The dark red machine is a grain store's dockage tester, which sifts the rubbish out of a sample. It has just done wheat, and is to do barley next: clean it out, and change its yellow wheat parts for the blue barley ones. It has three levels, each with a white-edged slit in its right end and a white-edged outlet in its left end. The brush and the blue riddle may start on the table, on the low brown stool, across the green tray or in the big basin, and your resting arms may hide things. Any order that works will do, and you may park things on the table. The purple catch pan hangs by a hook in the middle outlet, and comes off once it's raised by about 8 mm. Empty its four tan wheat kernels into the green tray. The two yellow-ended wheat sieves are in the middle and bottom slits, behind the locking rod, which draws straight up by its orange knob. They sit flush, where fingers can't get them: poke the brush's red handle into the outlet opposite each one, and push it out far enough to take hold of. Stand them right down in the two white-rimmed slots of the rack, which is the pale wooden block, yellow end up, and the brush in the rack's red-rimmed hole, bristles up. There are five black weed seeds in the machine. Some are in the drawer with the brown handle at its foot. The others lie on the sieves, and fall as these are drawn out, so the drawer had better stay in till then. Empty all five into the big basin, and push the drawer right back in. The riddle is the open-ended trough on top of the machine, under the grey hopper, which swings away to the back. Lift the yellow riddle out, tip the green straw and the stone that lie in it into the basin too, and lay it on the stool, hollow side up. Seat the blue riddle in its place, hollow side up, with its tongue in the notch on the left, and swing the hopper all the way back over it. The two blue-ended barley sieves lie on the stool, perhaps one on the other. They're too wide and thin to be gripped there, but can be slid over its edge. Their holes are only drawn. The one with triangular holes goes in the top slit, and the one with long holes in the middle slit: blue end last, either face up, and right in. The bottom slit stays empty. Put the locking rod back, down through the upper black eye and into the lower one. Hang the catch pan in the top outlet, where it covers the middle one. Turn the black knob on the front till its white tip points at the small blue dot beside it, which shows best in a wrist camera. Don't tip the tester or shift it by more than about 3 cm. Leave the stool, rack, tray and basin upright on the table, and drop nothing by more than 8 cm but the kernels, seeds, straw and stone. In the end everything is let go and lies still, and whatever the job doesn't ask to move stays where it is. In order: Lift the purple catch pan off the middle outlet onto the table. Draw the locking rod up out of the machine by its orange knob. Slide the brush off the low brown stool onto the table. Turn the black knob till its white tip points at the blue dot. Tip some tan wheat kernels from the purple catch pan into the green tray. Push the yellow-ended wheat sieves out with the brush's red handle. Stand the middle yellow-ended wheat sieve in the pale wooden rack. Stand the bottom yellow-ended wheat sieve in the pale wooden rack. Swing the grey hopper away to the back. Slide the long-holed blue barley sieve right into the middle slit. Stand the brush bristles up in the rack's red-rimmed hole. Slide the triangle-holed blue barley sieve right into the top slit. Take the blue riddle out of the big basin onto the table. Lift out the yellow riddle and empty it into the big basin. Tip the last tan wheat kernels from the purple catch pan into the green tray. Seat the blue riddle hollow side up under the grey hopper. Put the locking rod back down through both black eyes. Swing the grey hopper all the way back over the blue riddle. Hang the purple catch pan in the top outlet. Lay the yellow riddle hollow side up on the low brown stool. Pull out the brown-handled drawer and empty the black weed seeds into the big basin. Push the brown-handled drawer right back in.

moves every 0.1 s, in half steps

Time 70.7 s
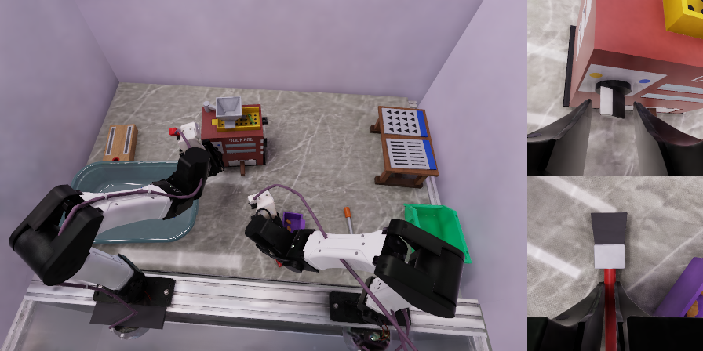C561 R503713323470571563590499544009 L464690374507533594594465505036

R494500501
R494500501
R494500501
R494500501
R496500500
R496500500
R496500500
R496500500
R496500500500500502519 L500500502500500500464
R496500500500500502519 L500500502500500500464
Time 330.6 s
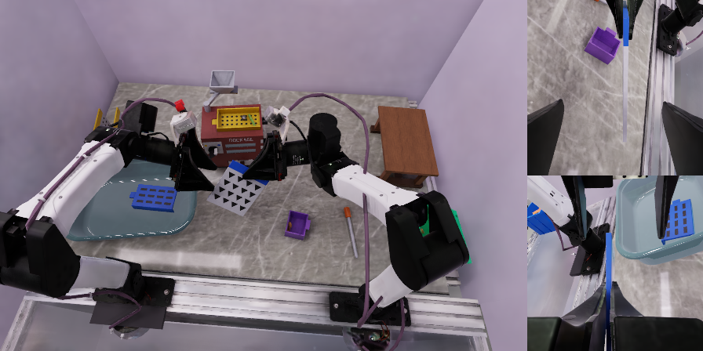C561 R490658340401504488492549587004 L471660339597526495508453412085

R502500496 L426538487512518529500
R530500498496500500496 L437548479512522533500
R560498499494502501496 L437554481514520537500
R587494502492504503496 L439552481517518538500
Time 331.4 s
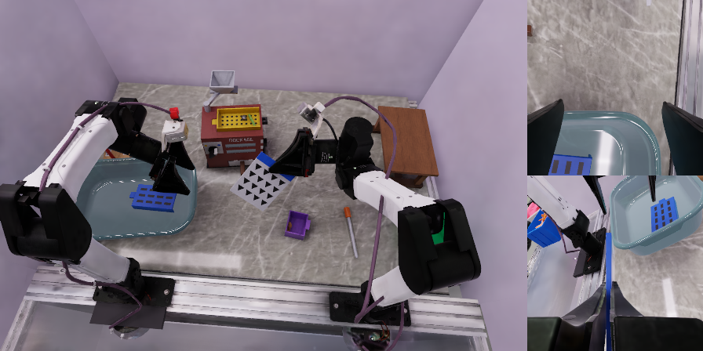C561 R506657345400499498498555583004 L456670341585551488505469405085

R550522562463518512496 L427554499515518544500
R541520556467516510496 L437544497513516539500
R548518561465520510496 L434546500513516541500
R550514566465522512496 L430548500515518542500
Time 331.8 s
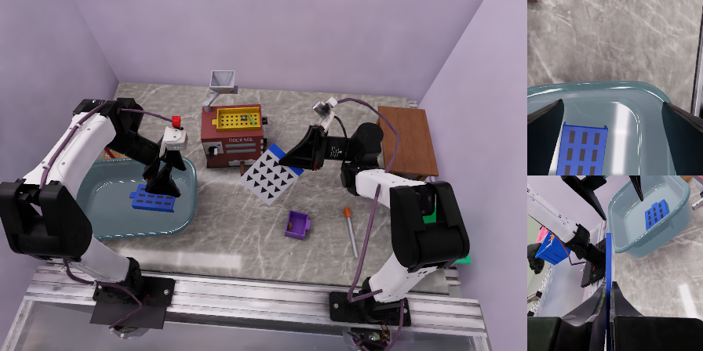C561 R513660351400495506501567574004 L449675343576564488503478402085

R539514560471520512496 L437542499512514537500
R545518571467524512496 L430546502513516539500
R550512583465528514496 L426550505515516542500
R543504573473524513496 L434544502512514537500
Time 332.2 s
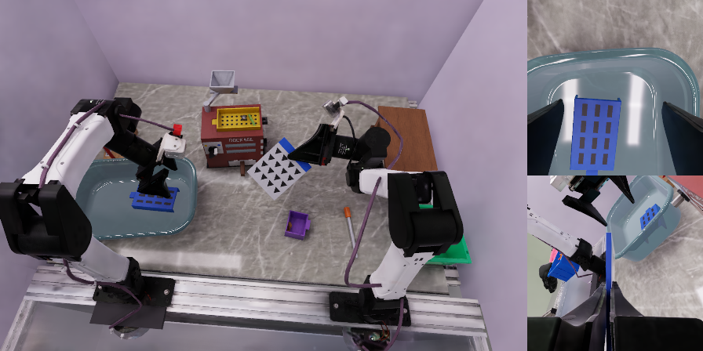C561 R519663358401493516504578563004 L442679344565576489500486401085

R548508583469528514496 L430550504515516541500
R553510588467530514496 L426554501515516542500
R546506579473526513496 L433550496511514539500
R548510585469528514496 L427550499513516541500
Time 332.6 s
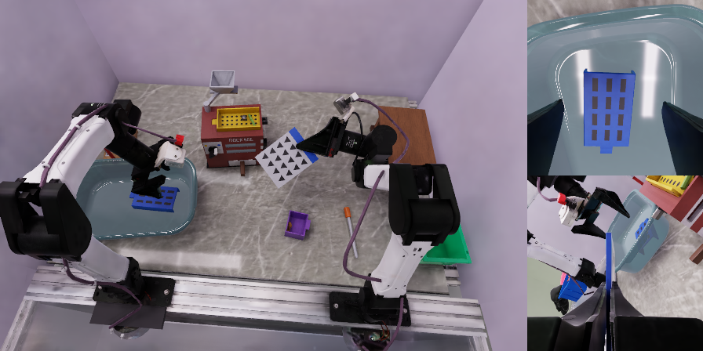C561 R525664366404491526507585552004 L435684346552585491495492400085

R555516590464530516496 L422548503517516544500
R548514579469528514496 L431542498515514539500
R553518586463530514496 L447528494512510529500
R559522590459532515496 L463512494508506519500
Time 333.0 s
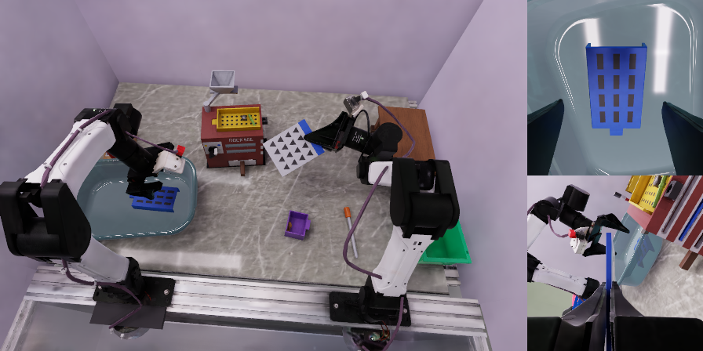C561 R531665374408491537507591541004 L429689348541591494490497400085

R554520582465528512496 L473508491506504513500
R557526588461530515496 L476508485501502512500
R561530591458530515496 L480508482499502510500
R554528582463526514496 L482506484499502508500
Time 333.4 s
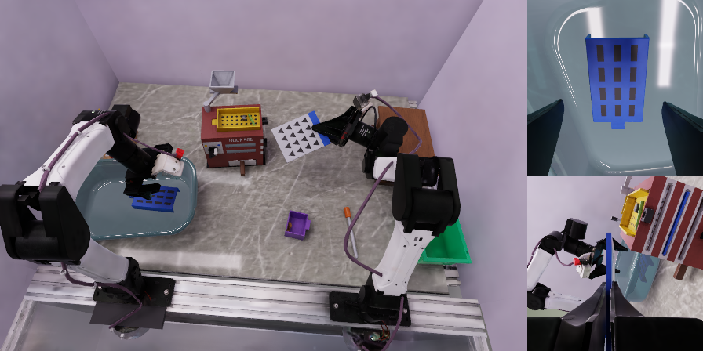C561 R537667383413492548506596527004 L427690347538592495489499401085

R557530588461530515496 L489502489499502506500
R557534590459530515496 L493502493
R550532579465526512496 L499502494
R523546578467524512496 L502502496
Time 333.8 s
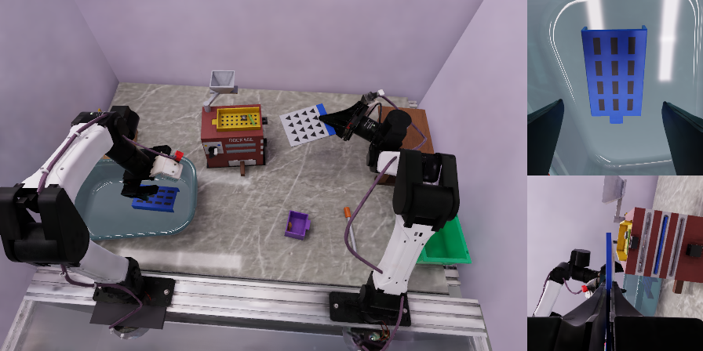C561 R543669392419495558504599513004 L425690347535593495489499401085

R496560571469522512496 L503500496
R482564569473520511496 L503500496
R466560556479514509496 L503500496
R467548542489510505496 L503500496
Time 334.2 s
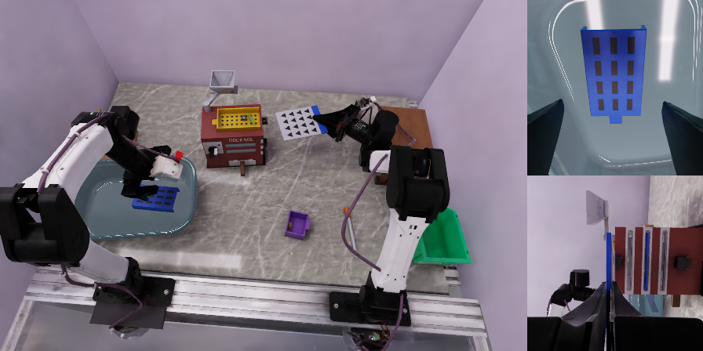C561 R539677398423500563501600501004 L425690347535593495489499401085

R472534536494510503496 L504500498
R480526533498508502496
R485522530500508502496
R489520527502506502496
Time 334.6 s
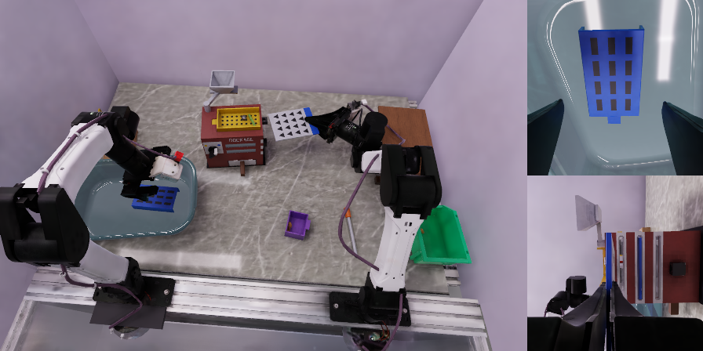C561 R535681399424501564501600498004 L425690346535593494489498401085

R491518525502506502496
R491514523504504502496
R489512524504504503496
R489510524506504503496
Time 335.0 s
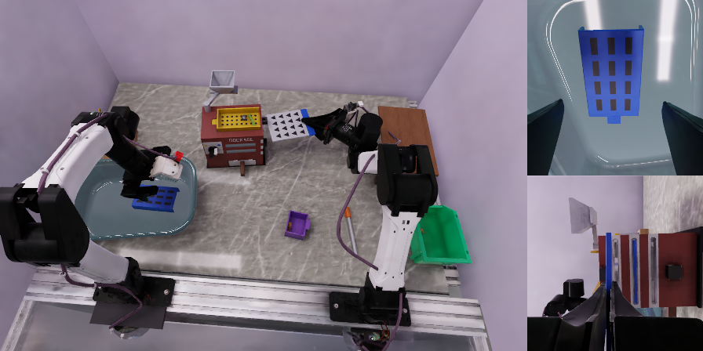C561 R532683400424502565501600498004 L425690346535593494489498401085

R492508521504504503496
R498506518504504502496
R504502518506504501496
R506500519506504501496
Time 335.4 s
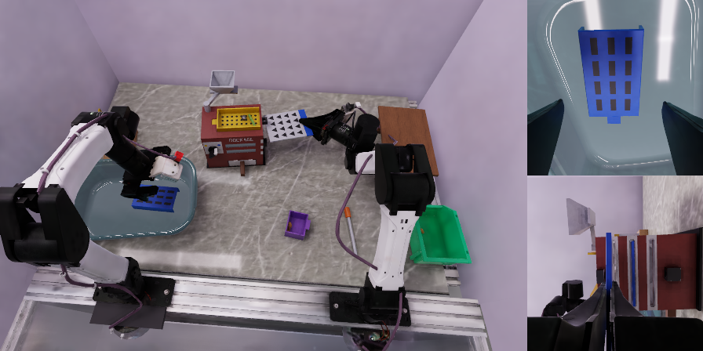C561 R531683401424502565500600497004 L425690346535593494489498401085

R506500517504504502496
R504500518504502502496
R506502515
R505504509
